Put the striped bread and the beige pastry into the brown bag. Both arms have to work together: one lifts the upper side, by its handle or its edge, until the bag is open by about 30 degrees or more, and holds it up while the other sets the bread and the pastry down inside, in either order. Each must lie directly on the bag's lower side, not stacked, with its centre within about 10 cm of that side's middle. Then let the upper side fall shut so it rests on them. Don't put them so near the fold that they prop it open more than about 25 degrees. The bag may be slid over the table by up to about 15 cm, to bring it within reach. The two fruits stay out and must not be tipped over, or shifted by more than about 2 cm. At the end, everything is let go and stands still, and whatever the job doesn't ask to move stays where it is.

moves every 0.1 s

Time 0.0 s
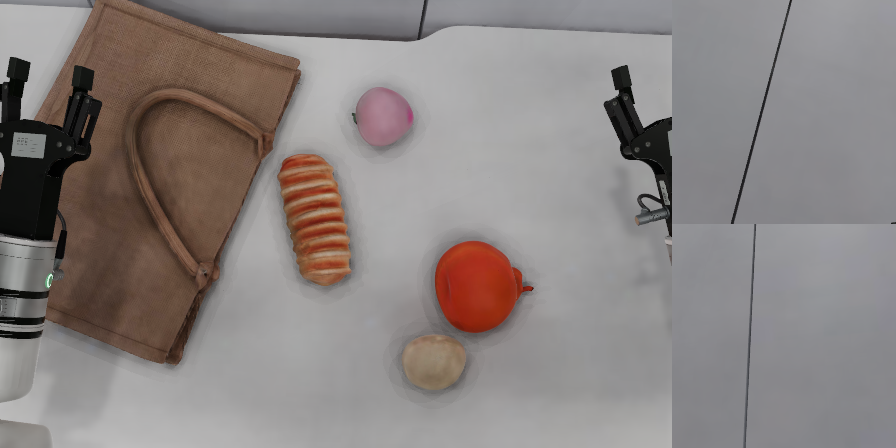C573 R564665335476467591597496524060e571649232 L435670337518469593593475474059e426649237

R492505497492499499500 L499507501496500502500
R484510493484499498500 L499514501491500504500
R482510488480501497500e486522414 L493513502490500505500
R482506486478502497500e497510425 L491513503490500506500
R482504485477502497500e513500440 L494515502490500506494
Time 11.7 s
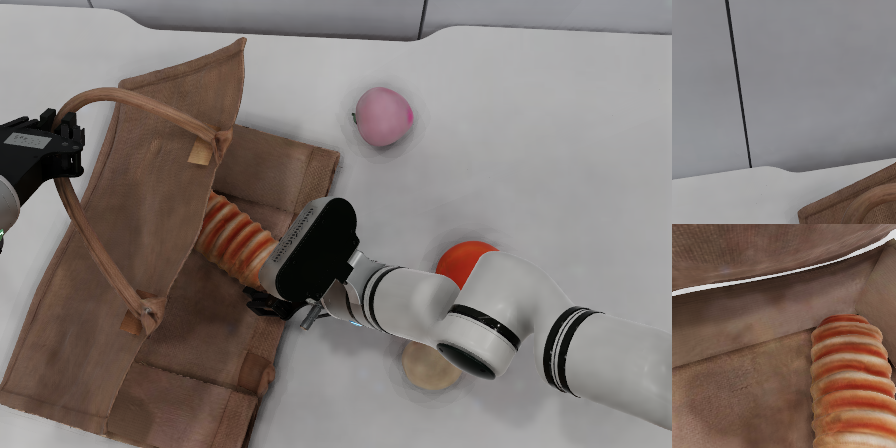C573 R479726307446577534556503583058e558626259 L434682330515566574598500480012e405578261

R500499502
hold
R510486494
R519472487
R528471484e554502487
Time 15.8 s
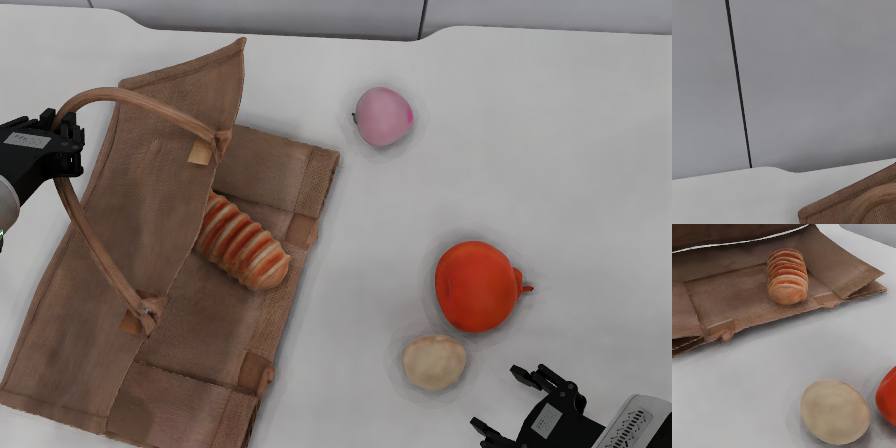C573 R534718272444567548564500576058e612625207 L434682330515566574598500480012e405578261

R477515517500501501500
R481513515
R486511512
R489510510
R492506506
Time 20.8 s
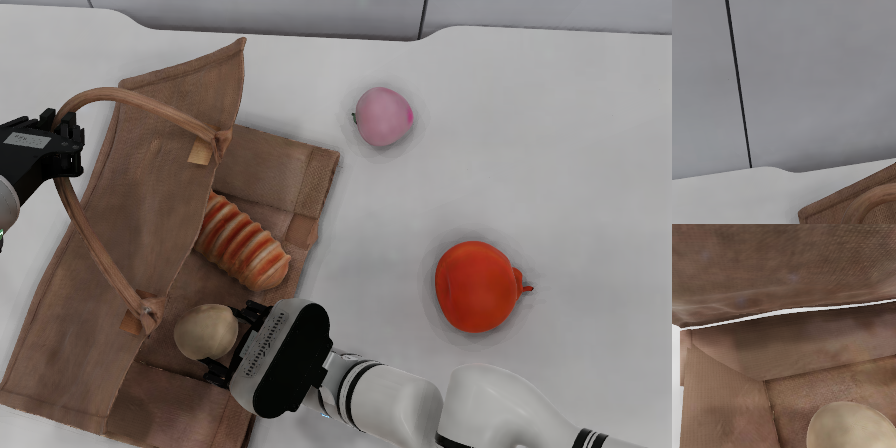C573 R467722289435567536548500588048e566645241 L434682330515566574598500480012e405578261

R494506500
R494506500
R494506499
R494505499
R496502499
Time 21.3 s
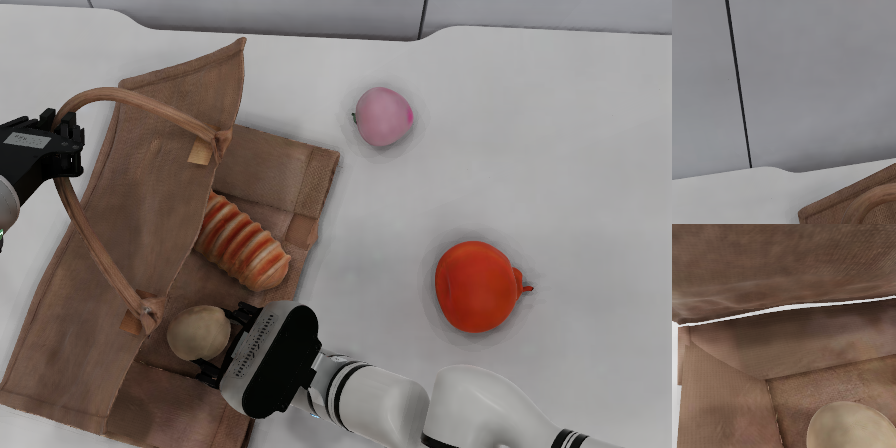C573 R464725289435567536548500587048e562645241 L434682330515566574598500480012e405578261

R498500499
hold
hold
R499500499501500500514
R499500499500500500512
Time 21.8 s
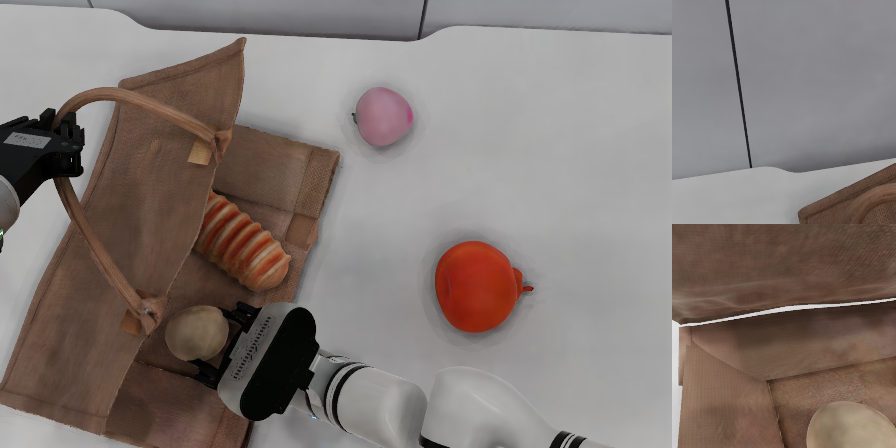C573 R464725289435567536548500588053e562645241 L434682330515566574598500480012e405578261

R500500499499500501509
hold
R502501502
hold
hold
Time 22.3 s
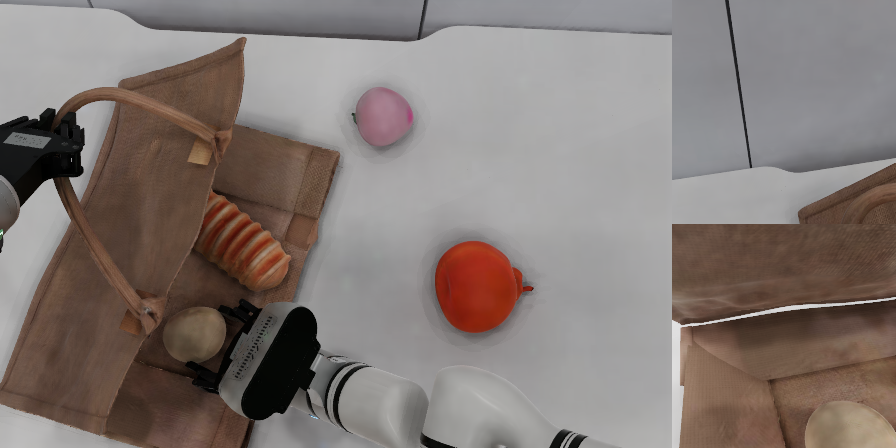C573 R464725289435567536548500588058e563645241 L434682330515566574598500480012e405578261

R509490494
R519480488
R526475487
R528474487
R529473485
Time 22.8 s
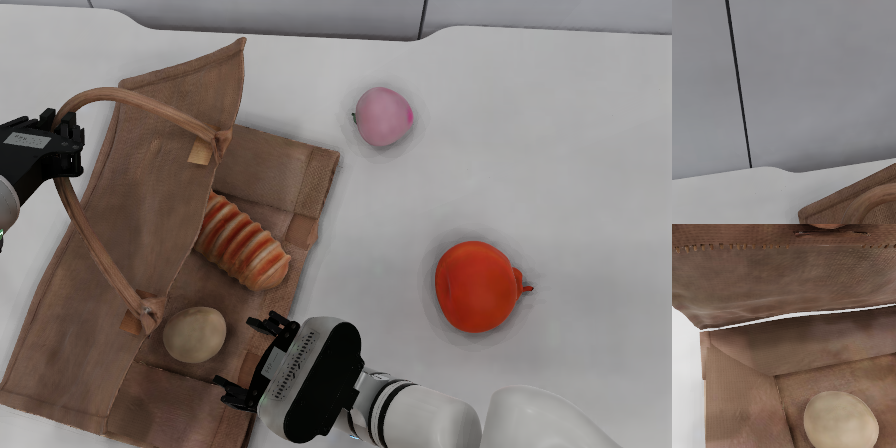C573 R474714282434567535548500588058e577644237 L434682330515566574598500480012e405578261

R530472484
R531472484
R531471485
R519484491
R507496497
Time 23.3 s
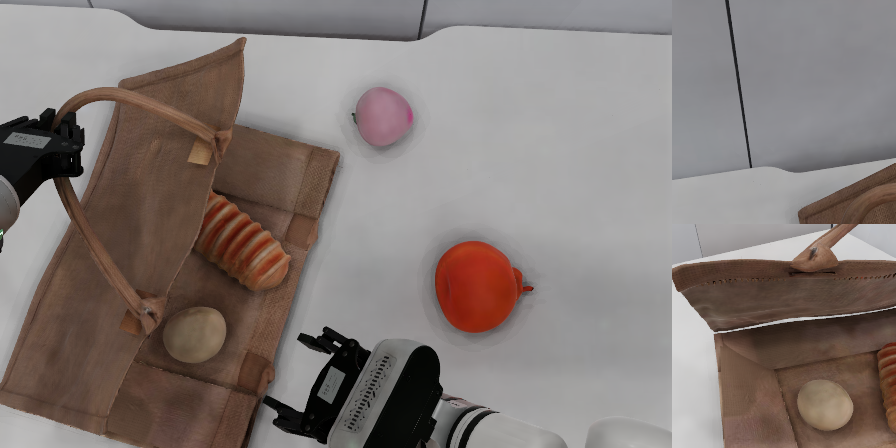C573 R486702277434567536548500588058e591639233 L434682330515566574598500480012e405578261

hold
hold
hold
L508512497499500498490
L517524493499500496490
L515521492499500497490
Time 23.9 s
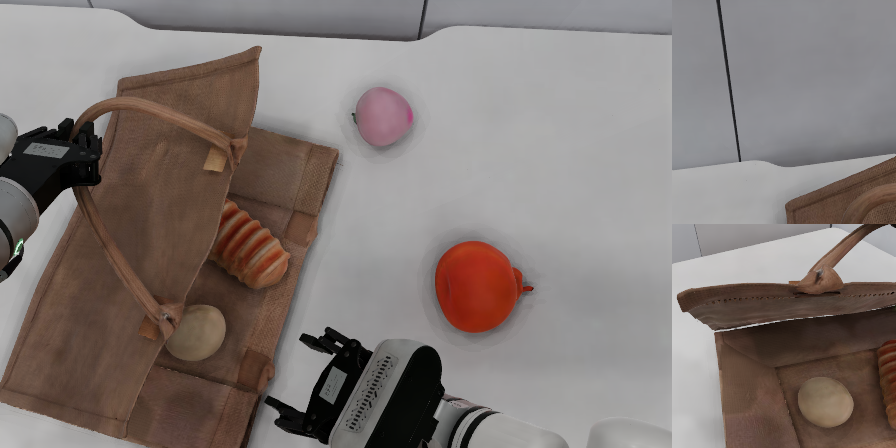C573 R486702277435567536548500588058e591639233 L438687329517565574598497480012e406584262

L514523492498500497490
L516528494498500495490
L513523493498500496490
L512524493498500497490
L514529494498500496490
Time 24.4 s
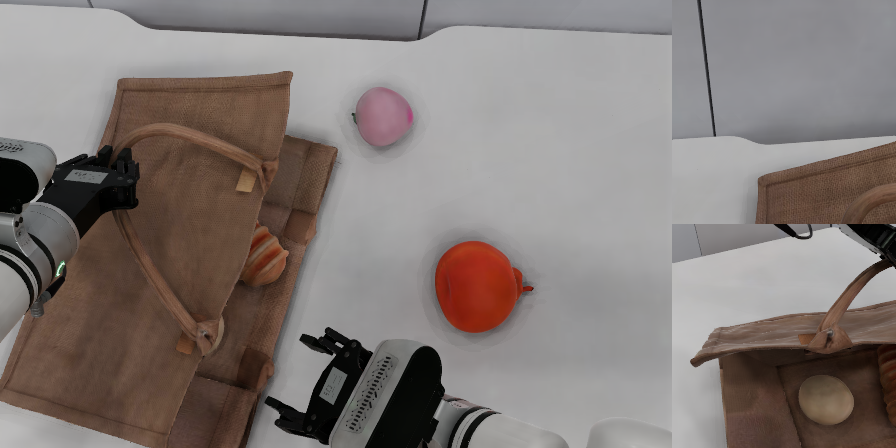C573 R486702276435567536548500588058e591639233 L445699327521566572598490481012e407595264

L512524493498500497490
L510524493499500497490
L511527494499500496490
L510529492498501496490
L509526493498501497490
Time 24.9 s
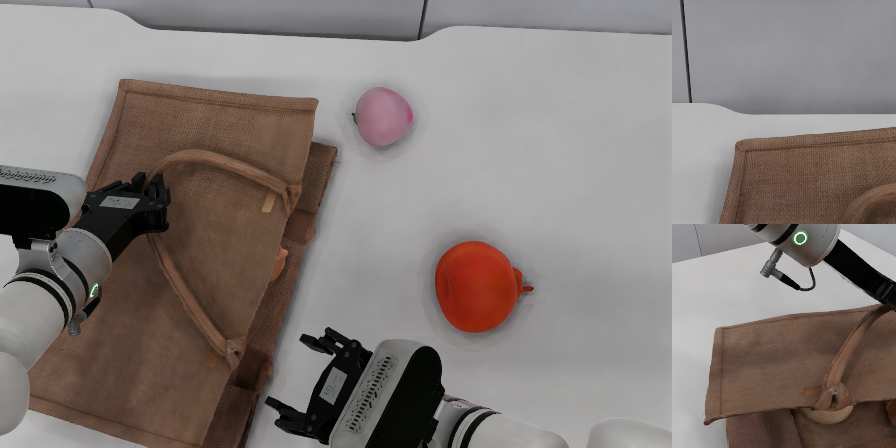C573 R486702276435567536548500588058e591639233 L449711326525565572597484481012e409607263

L505516495498500499525e506512499
L503506496499500499525
L502501499500500500519
hold
hold
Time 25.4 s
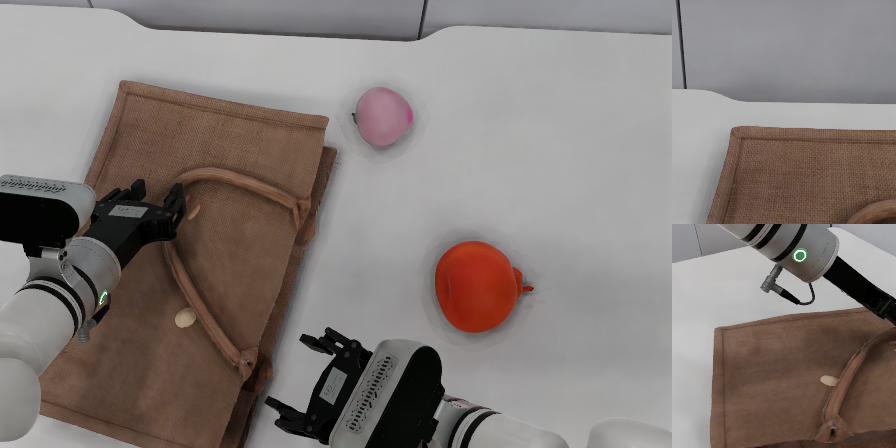C573 R486702276435567536548500588058e591639233 L450714325525566571597483481035e410609263

hold
hold
L498483494
L495466490
L485457489
L477457486
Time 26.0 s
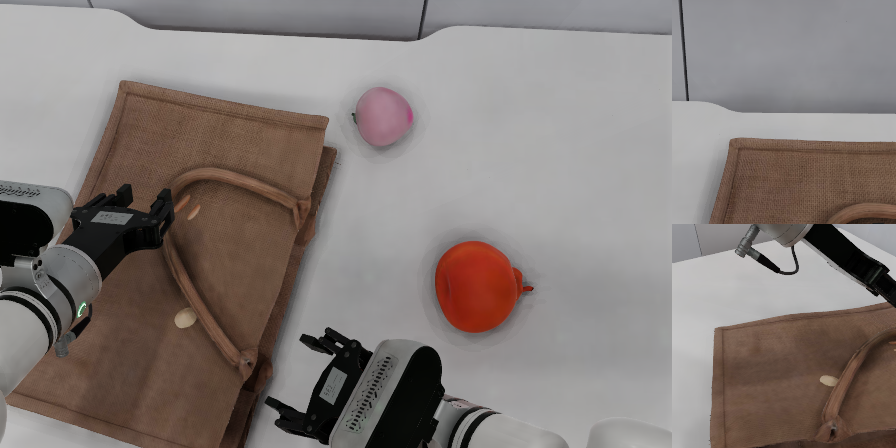C573 R486702276435567536548500588058e591639233 L449702318526566570597482481035e405599262

L473459481
L473459481
L481475491
L490491500
L498499501
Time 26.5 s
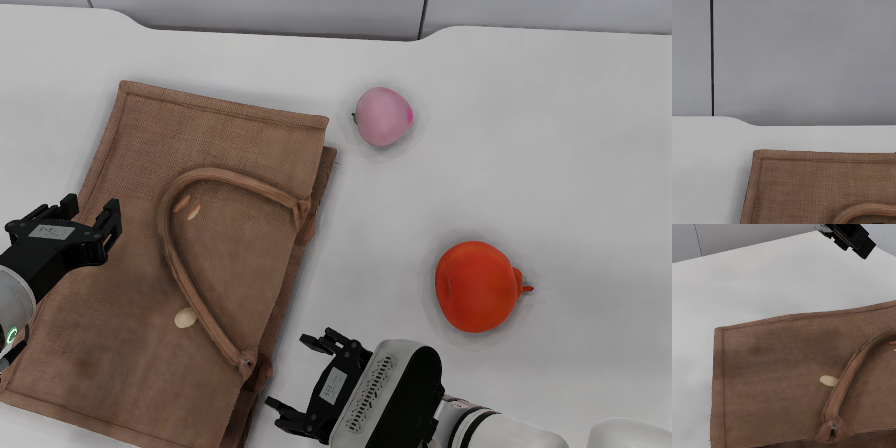C573 R486702276435567536548500588058e591639233 L441689312525566571597483481035e398587257

hold
hold
hold
hold
hold
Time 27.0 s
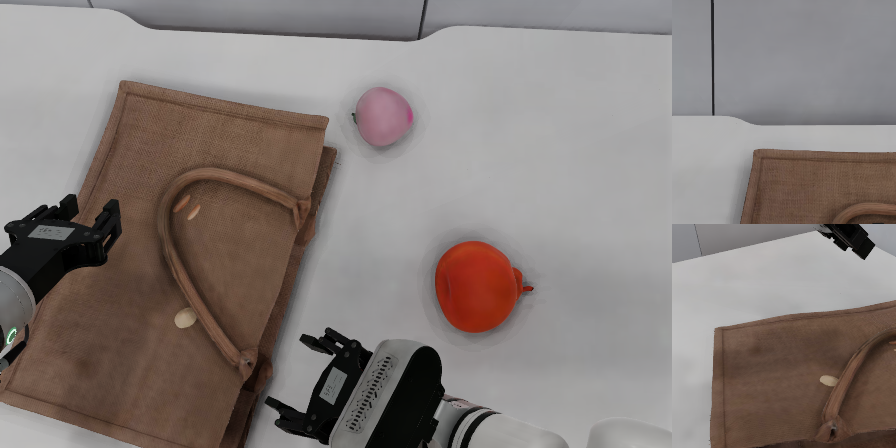C573 R486702276435567536548500588058e591639233 L441689312525566571597483481035e398587257

hold
hold
hold
hold
hold
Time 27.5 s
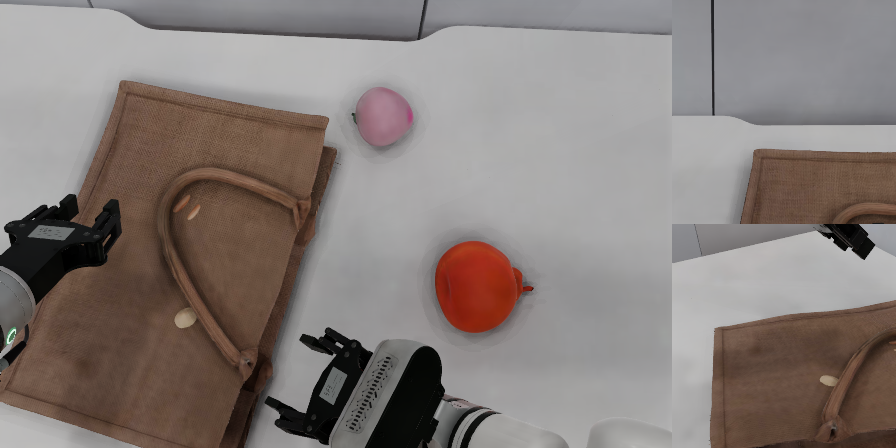C573 R486702276435567536548500588058e591639233 L441689312525566571597483481035e398587257

hold
hold
hold
hold
hold
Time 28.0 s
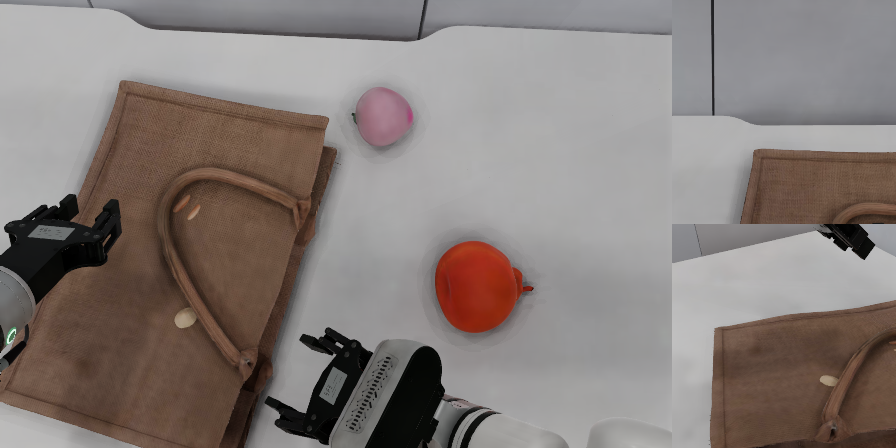C573 R486702276435567536548500588058e591639233 L441689312525566571597483481035e398587257

done
